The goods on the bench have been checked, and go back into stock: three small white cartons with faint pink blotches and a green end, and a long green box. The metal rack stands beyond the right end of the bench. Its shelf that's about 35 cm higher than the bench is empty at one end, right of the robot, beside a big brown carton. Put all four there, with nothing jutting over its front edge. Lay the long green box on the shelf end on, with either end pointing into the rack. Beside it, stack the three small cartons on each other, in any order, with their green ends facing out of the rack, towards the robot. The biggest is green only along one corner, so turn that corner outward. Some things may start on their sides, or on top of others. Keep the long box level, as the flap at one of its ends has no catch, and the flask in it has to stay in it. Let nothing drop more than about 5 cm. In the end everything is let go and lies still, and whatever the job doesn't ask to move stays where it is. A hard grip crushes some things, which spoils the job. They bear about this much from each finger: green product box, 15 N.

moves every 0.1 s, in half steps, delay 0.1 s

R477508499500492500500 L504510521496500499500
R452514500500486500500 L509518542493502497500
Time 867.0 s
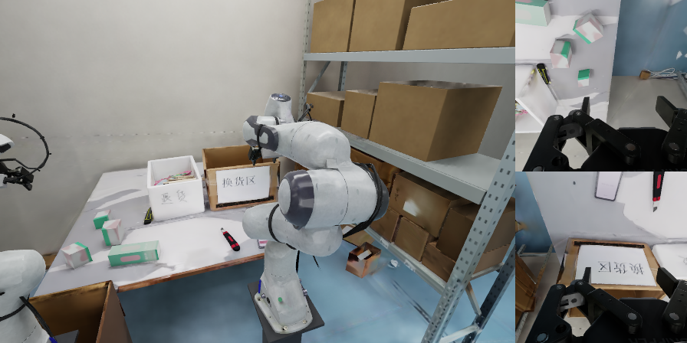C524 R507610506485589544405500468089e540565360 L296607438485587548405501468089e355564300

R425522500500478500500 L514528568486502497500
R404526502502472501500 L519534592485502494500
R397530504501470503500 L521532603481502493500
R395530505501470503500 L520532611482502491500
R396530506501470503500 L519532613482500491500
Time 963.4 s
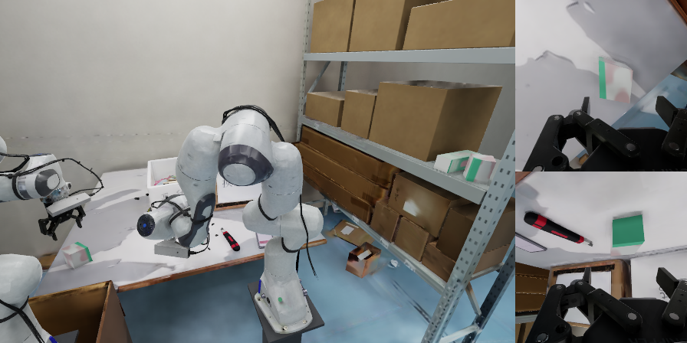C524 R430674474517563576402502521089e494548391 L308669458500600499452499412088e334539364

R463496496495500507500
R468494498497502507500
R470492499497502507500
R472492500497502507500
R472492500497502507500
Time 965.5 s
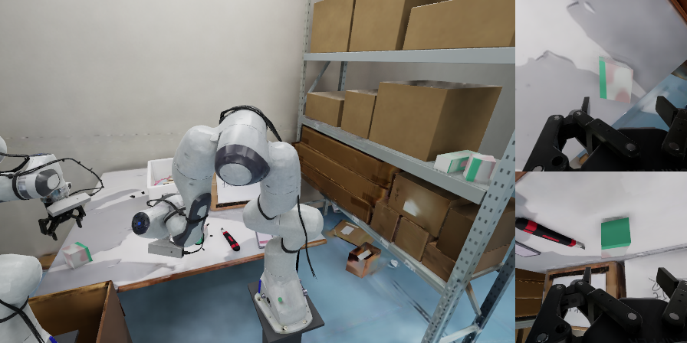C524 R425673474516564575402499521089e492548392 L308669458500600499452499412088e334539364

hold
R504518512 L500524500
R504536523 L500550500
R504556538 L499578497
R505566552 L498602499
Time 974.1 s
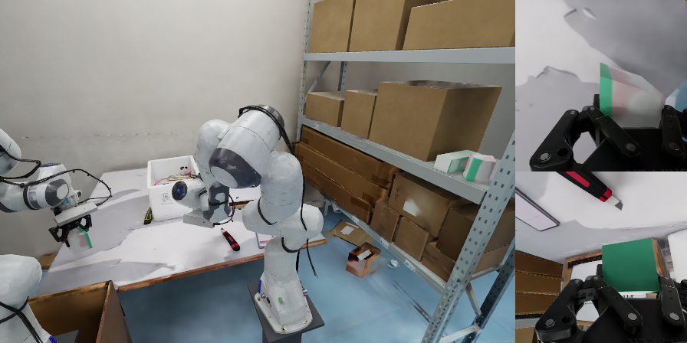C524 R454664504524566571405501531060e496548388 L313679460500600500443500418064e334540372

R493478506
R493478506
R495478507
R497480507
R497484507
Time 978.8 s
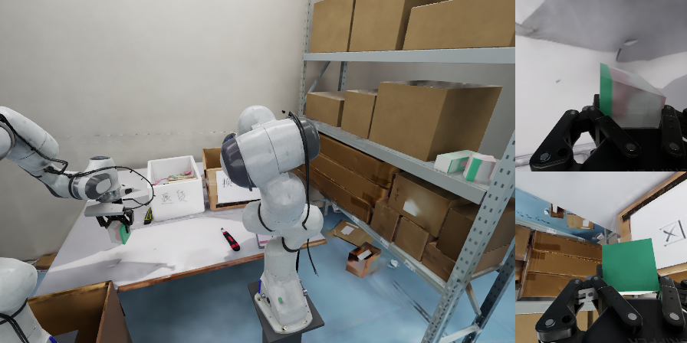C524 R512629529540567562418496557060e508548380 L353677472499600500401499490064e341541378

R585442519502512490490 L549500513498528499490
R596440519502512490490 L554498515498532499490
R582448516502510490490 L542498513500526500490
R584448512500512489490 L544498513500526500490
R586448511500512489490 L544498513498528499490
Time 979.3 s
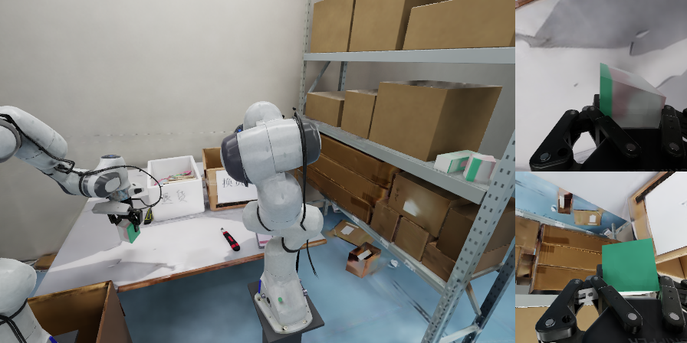C524 R525621532544567560421496562060e508548381 L362676474499600500400499507064e343542381

R597444511500514489490 L548498515498532499490
R582452510500512489490 L540498514498524499490
R587452505497512490490 L542500515500526500490
R589454504497512490490 L543500515500528500490
R598450503497514490490 L549498518500532500490
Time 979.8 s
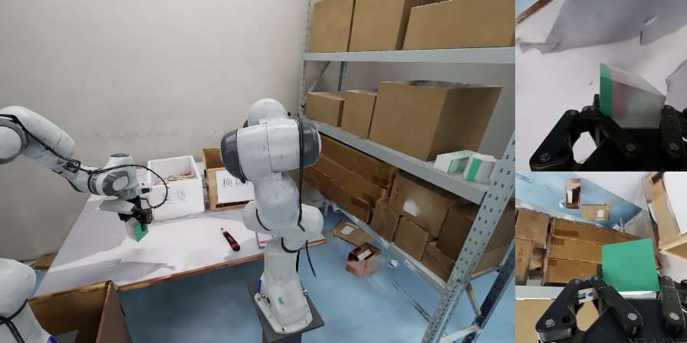C524 R538614534548566558426496567060e508548382 L370676477500600500403500524064e344543383

R584458501497512490490 L540498514500526500490
R587458498497512492490 L542498515499526502490
R590458495497514492490 L543500517499528502490
R599454495497514492490 L548498519499532502490
R584462495495512491490 L539500516499526502490
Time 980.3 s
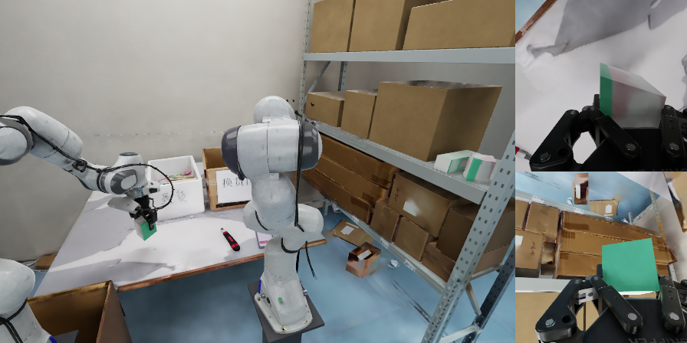C524 R552607533552566555430496571060e508548382 L379675479500600500409500540064e346544386

R585462491495512491490 L539500516499528502490
R589464488495514491490 L540500518499530502490
R599460484494516493490 L546498521499534502490
R585468487494514493490 L536498517499526502490
R587468483494514493490 L538498518501528503490
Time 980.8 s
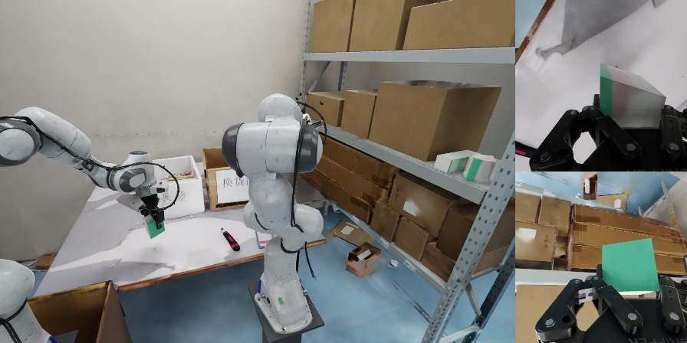C524 R565600531556565551435496576060e508547382 L388675481501600500417501556064e348546389

R588468479494514493490 L540498518501530503490
R597464474494516493490 L546498519501532503490
R584470480494512493490 L539498516499526502490
R586470474494514493490 L541498516499528502490
R587472471492514493490 L542498519499530502490
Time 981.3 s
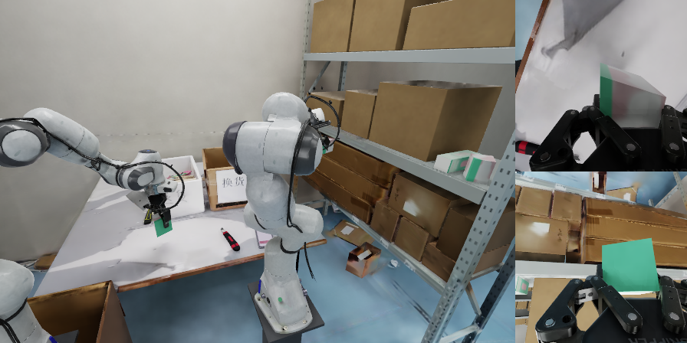C524 R578594527559565548440495580060e509547382 L396674484501600500428501569064e350547392

R597468464491516494490 L547498521501534503490
R581474470491514494490 L538500518501526503490
R583474466491514494490 L542500519501526503490
R584474463491514494490 L544500520499528502490
R593472456491514494490 L547498521499534502490
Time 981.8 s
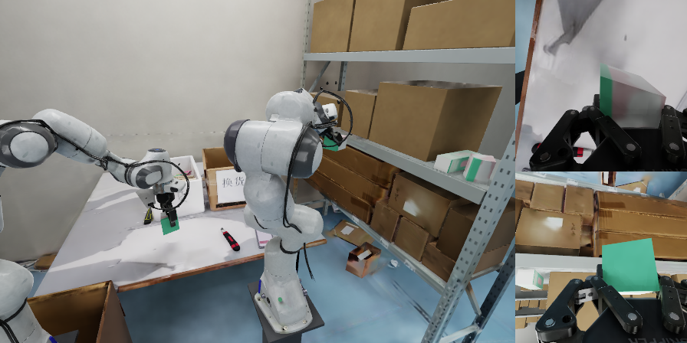C524 R590589521562565544445496584060e509548382 L404674486500600500441500581064e353550396

R580478461493512495490 L539498520499528502490
R582478458493514495490 L541498521501528503490
R581478453493514495490 L544498520502528501490
R588474447491516494490 L549496522502532501490
R576478455491514494490 L540498518501526503490
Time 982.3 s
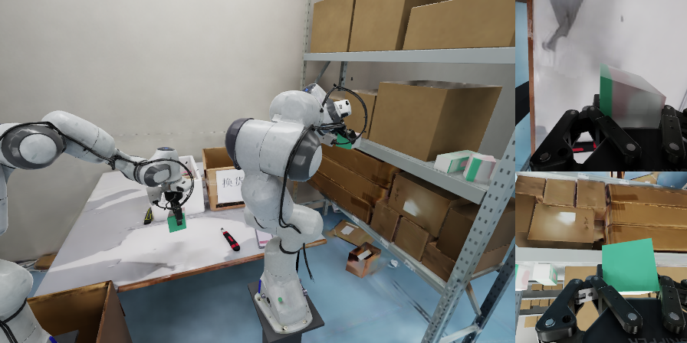C524 R603584514565565541451495587060e509548382 L412673489501600500457500590064e355552399

R578478452491514494490 L542500519501528503490
R581480449491514496490 L546502521499530502490
R590478442491516496490 L551502523500534500490
R578482452491514496490 L541502521500526500490
R580482452489514496490 L543508522502526501490
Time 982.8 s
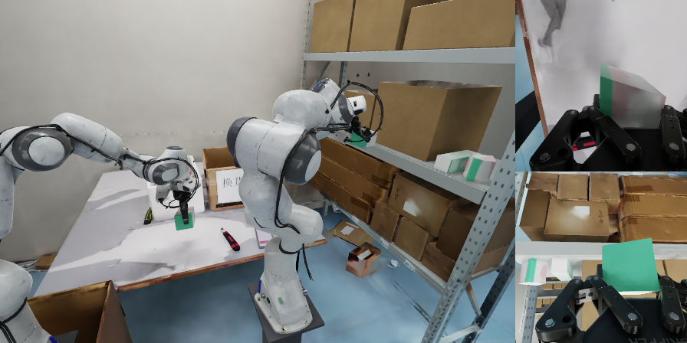C524 R615579505567564537456495590060e509548381 L420673491501600500473501596064e358556403

R581482453489514496490 L543514522501528503490
R592482449489516496490 L549518522501532503490
R582486458489514496490 L542516519499526502490
R588488458488514497490 L534532518500520500490
R591488457488514497490 L524546516500516500490
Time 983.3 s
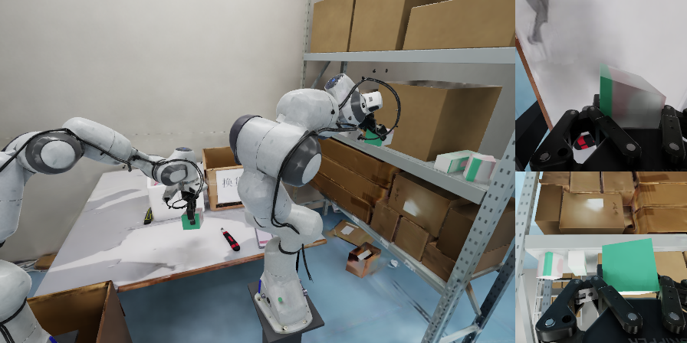C524 R625575497569564533461495592060e510548382 L427676493500600500487500599064e360560407

R601484452488516497490 L520558515502514501490
R587488462488514497490 L518548514503510499490
R588488462488514497490 L518546514503508499490
R590490463488516497490 L514544514505506498490
R601488459490516498490 L509546515505504498490
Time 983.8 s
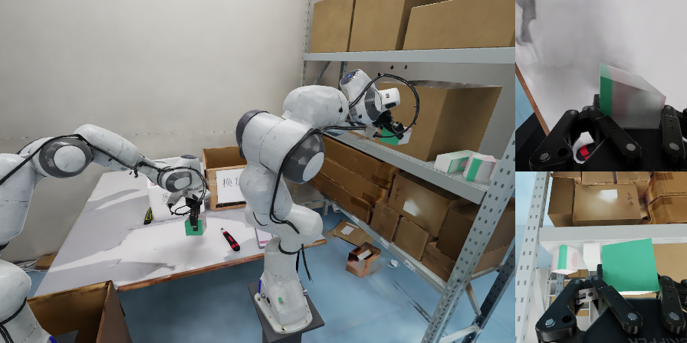C524 R639572489571564529467495594060e513546385 L430686493499600498494502600064e363565412

R587492466490514498490 L507538514505502498490
R591492468490514498490 L506536513
R594492471490514498490 L506532513
R603490468490514498490 L506532513507502499490
R591492478492512499490 L506524513507502499490
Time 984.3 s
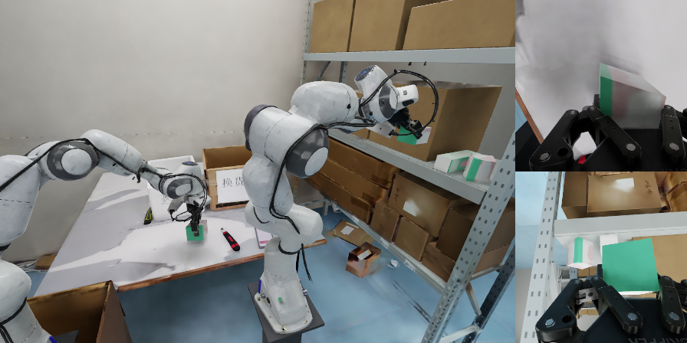C524 R652569481573564523474496596060e517544389 L430693493499600498494502600064e364568415

R595494484491512501490 L506520513
R598496488493512501490 L506516511
R607494487493512501490 L506514513
R591496494494510500490 L506510513
R595498500494510500490 L506508513
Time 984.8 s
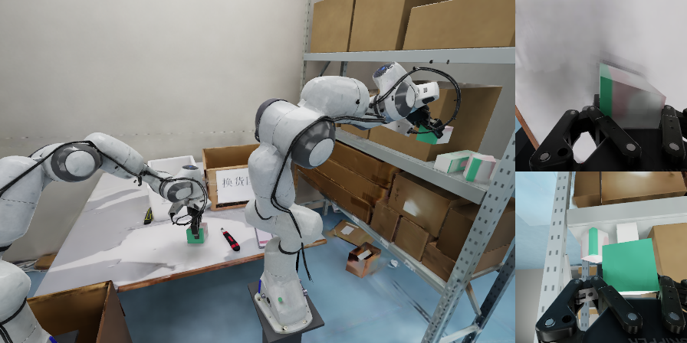C524 R667566475575564518480497598060e523541397 L430697493499600498495502600064e364570416

R598500503494512500490 L506504511
R609500503493512501490 L506502511
R593500505491510501490 L506500511
R597500511490510498490 L504500512
R601502517492510499490 L503500510
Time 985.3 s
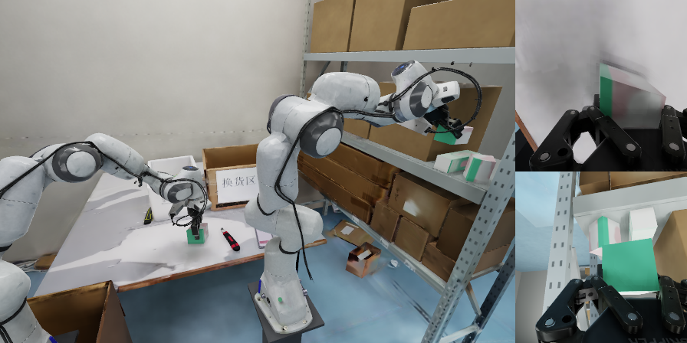C524 R681566473575565514485496599060e531540408 L430697494500600499496501600064e364571416

R609504518492512499490 L502500505
R595504517490510498490
R598504518488512497490
R601504521488510497490
R610504521488512497490
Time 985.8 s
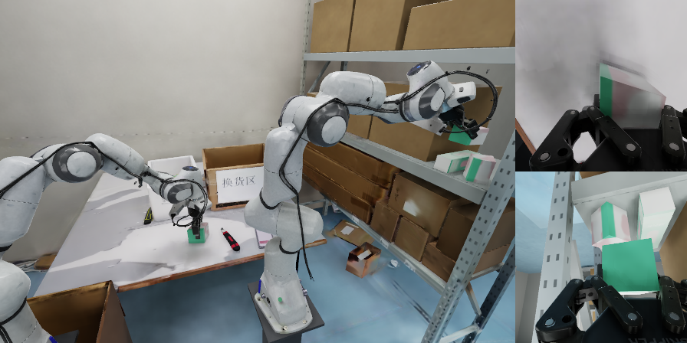C524 R695567475575566512489494599060e539541423 L431697495500600501495499600064e365571416

R591502515489510496490
R596512513487512495490
R597520516488512497490
R589520514490510498490
R574538515489508500490
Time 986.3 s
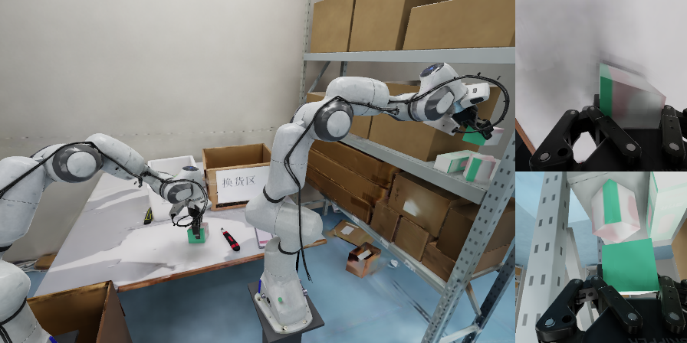C524 R710568475576564507495495600060e548546437 L431697495500600501495499600064e365571416

R552552516491504501490
R534558518490502503490
R521540517493500501490
R514534514
R509532515
